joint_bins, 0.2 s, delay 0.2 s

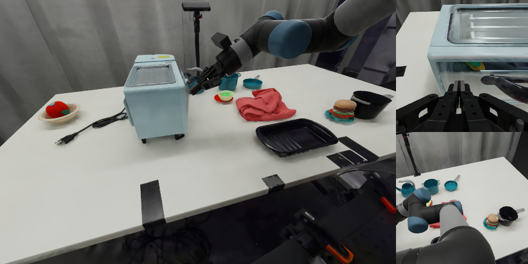R joints -193 -68 108 -129 -35 -92, 619 200 172, 17 80 -58, 98 -21 0, 1. Camera 149 391 379, 74 -31 -60, -40 -91 -3

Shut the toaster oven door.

129 128 128 127 128 129 1
